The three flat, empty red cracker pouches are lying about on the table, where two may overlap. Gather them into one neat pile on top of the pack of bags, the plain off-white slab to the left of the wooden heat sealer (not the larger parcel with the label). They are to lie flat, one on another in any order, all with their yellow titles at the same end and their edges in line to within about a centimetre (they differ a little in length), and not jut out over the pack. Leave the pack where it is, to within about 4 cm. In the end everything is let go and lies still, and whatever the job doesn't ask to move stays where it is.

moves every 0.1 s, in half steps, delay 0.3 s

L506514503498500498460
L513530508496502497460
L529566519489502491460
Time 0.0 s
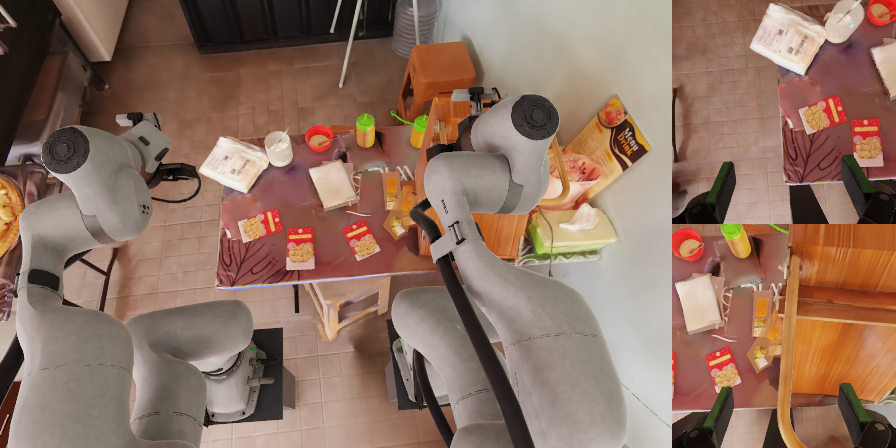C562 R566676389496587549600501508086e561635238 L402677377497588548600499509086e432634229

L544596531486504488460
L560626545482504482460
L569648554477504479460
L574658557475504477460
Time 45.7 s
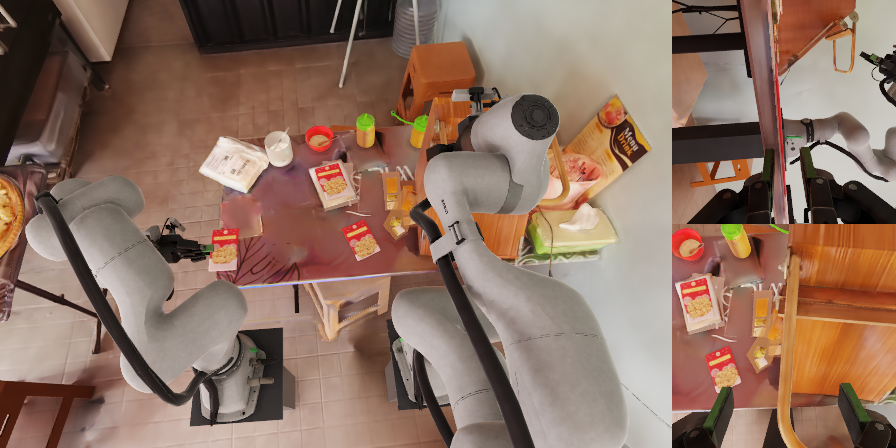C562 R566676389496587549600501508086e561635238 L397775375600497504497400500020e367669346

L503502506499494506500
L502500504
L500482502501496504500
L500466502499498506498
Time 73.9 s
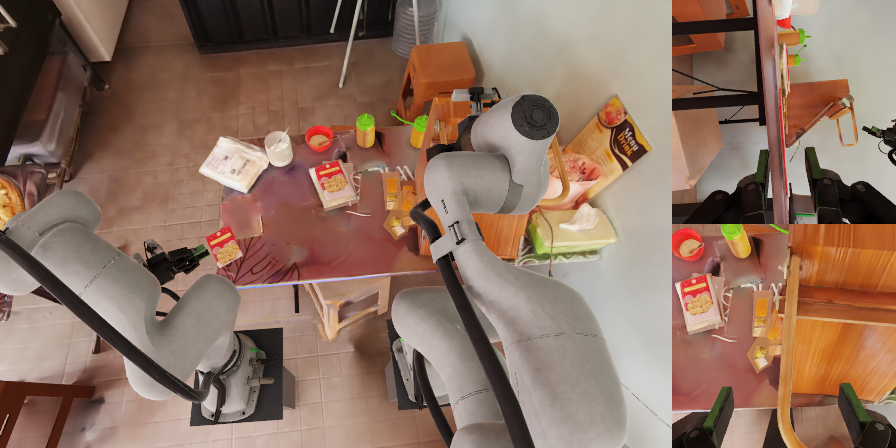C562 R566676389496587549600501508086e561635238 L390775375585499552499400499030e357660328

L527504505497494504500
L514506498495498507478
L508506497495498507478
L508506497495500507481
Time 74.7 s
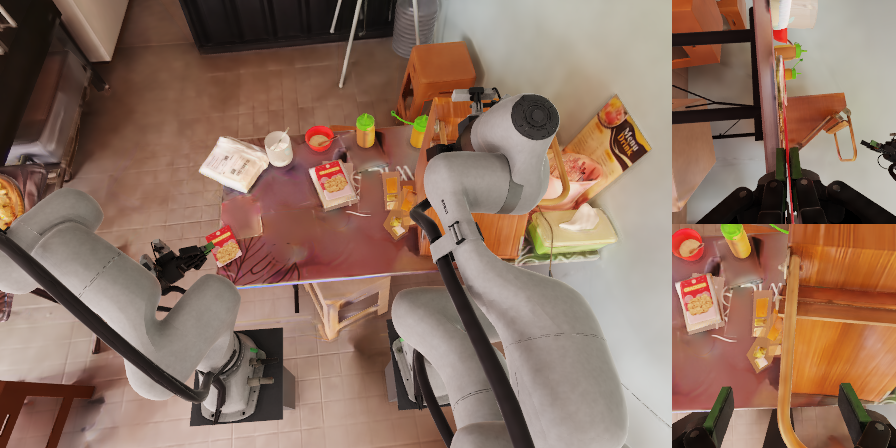C562 R566676389496587549600501508086e561635238 L395775379581497558497400499002e357659329

L502464500495500507498
L520438514491504511498
L540418527486506516498
L579410552482512520498
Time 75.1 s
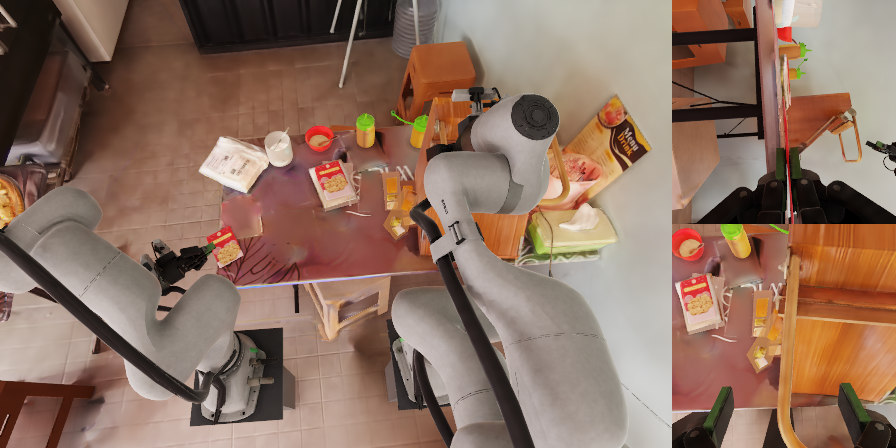C562 R566676389496587549600501508086e561635238 L396774378581500559500400500002e359656328

L610408571479516525498
L634420584481518523498
L644434586482518520498
L646448588484516518498
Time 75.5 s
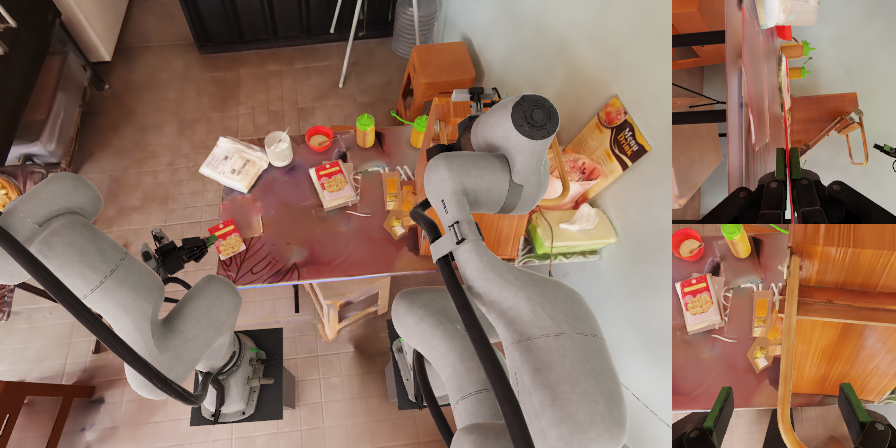C562 R566676389496587549600501508086e561635238 L401765383582508557508400503002e368643329

L642458589486516516498
L637466591486514514498
L636468598487514512498
L634480602491510509498
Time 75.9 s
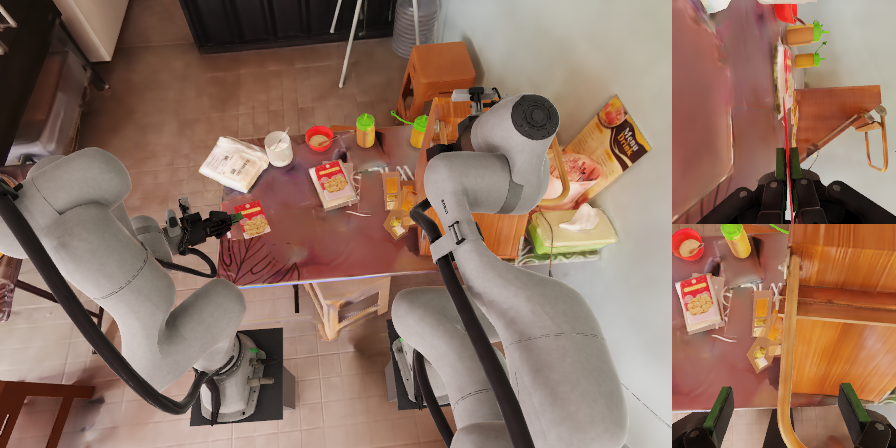C562 R566676389496587549600501508086e561635238 L424756397585522548520402509002e386628331

L635490610493508507498
L634504618495506505498
L637514624496504502498
L635522626498502500498
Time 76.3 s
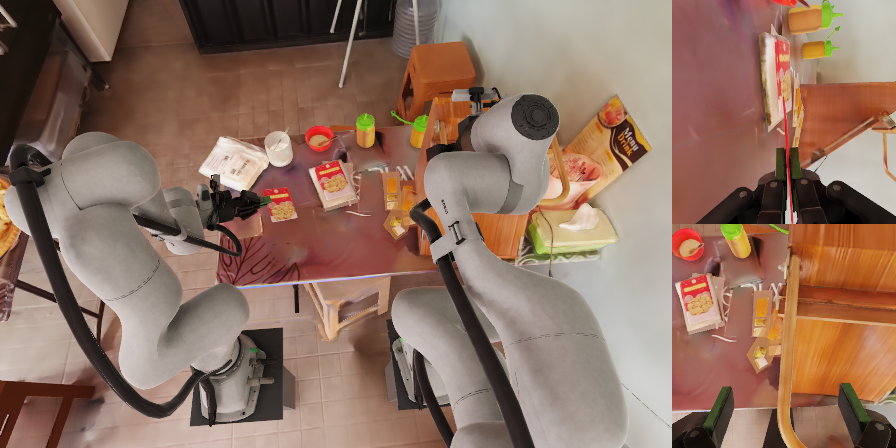C562 R566676389496587549600501508086e561635238 L445752409586531541529405511002e399624334

L635530628498500498498
L617536614498500498498
L600538602
L575540581497498494498
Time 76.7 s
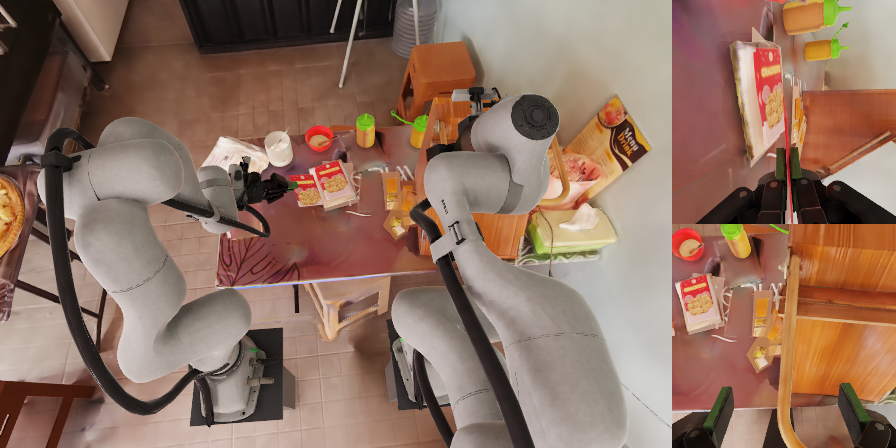C562 R566676389496587549600501508086e561635238 L466752423585536538535407511002e408626340

L557540565497496492498
L533532550497496492498
L519522540499496492498
L509514535499498494498
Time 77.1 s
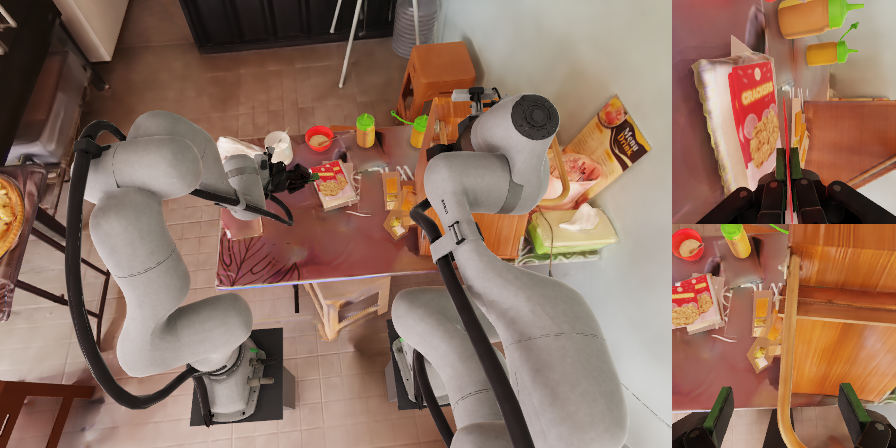C562 R566676389496587549600501508086e561635238 L481756433585538537537408510002e412632348

L506508531501498494498
L506504530501498494498
L506504528501498494498
L507506523
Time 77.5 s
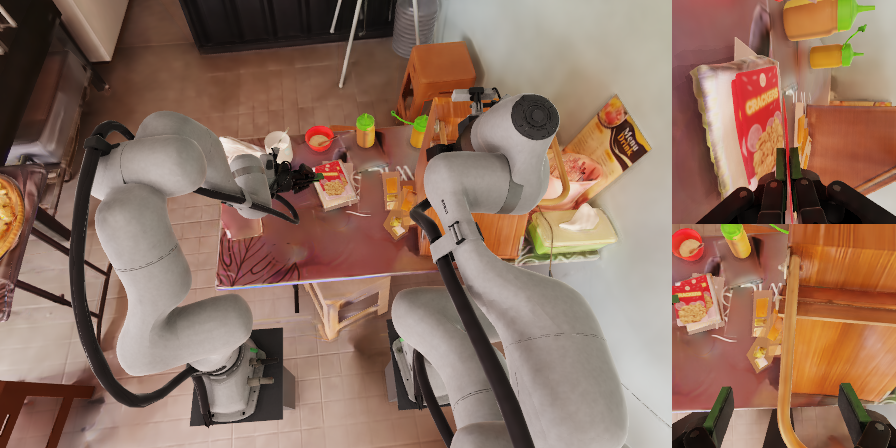C562 R566676389496587549600501508086e561635238 L483759435585538537536408512002e412635351

L506504515
L505502507
L504498501
L502494500
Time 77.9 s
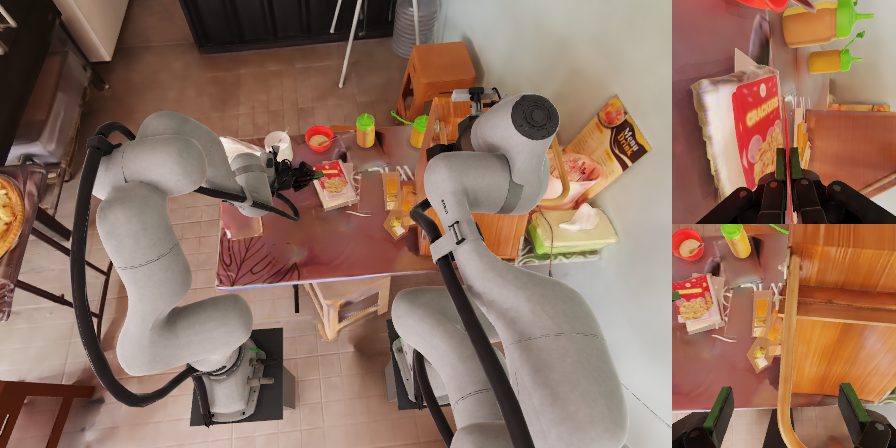C562 R566676389496587549600501508086e561635238 L483760437585537538535407511002e412637352

L502492498
L499492496
L499494496
L498496496
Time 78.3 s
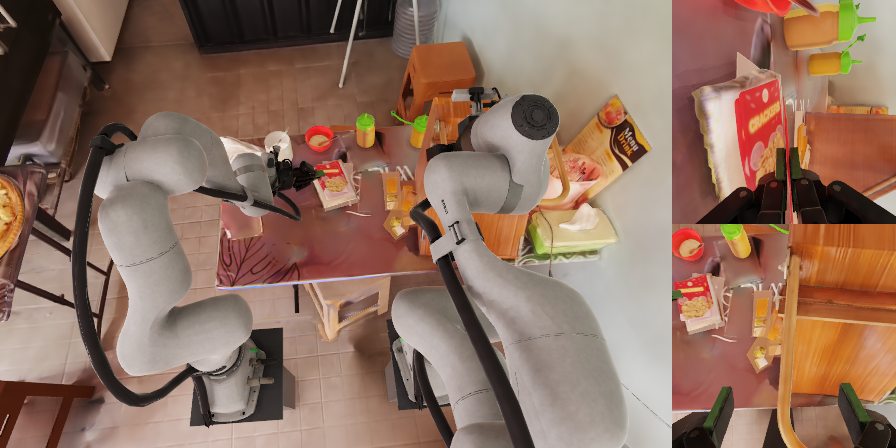C562 R566676389496587549600501508086e561635238 L484760439585536538534407512002e411638354

L498496496
L498496496
L498496496
L498496496
L498498496
L497498494
L497498494
L498500496
hold
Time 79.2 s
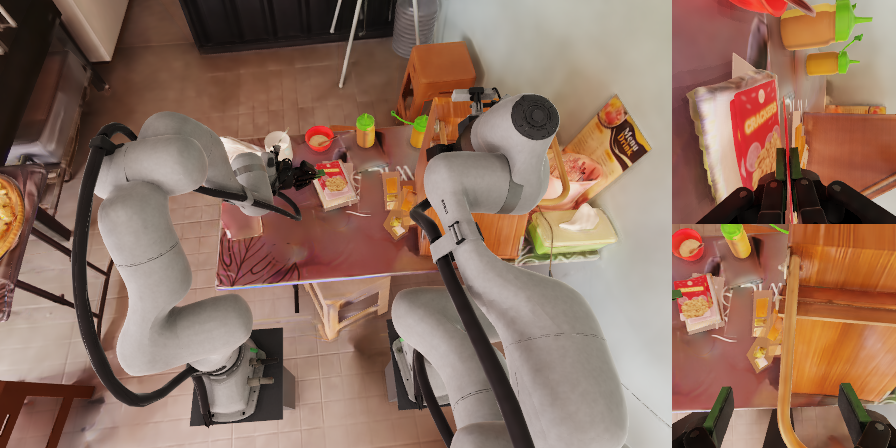C562 R566676389496587549600501508086e561635238 L484760439586535538533406511002e411638353

hold
hold
hold
hold
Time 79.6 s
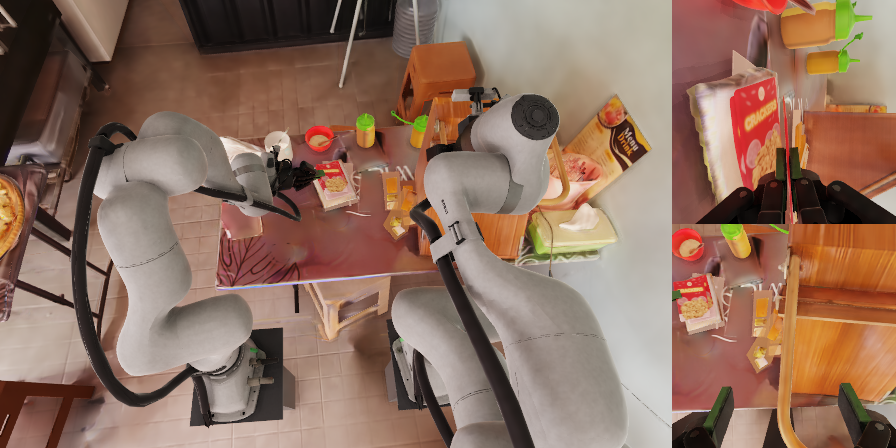C562 R566676389496587549600501508086e561635238 L484760438586535538534407511002e411638353

hold
L500502512
L497506523
L499512522
L501520520
L504526516
L505530511
L505528511500502500514
